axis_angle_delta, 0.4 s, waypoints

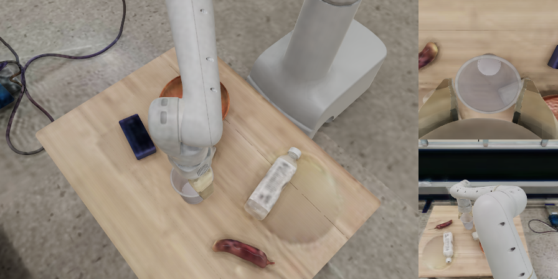R 681 140 120, 1 3 -100, 0 -100 -3, 109. Camera 841 381 888, -30 -34 -89, -75 66 0

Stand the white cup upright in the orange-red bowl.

position: 0.0 0.2 0.1; rotation: -0.18 -0.88 0.44 0.1; gripper: 10.4
